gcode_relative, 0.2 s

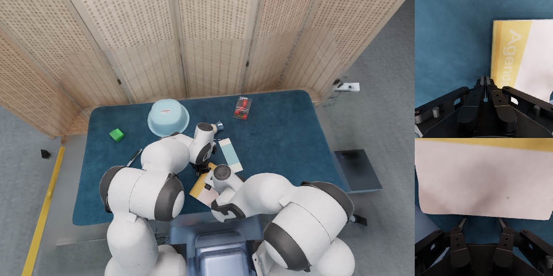R 290 -54 18, -7 -11 -99, 86 -51 0, 48. L 407 77 30, -34 12 -93, -56 -82 9, 1. Camera 76 56 1165, 42 -3 -91, -5 -100 1

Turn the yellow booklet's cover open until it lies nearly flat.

T1 G91 G1 X0.3 Y1.1 Z-4.4 A0.0 B0.0 C0.0 S48.0
T2 G91 G1 X-0.7 Y-0.2 Z-4.8 A0.0 B0.0 C0.0 S0.2
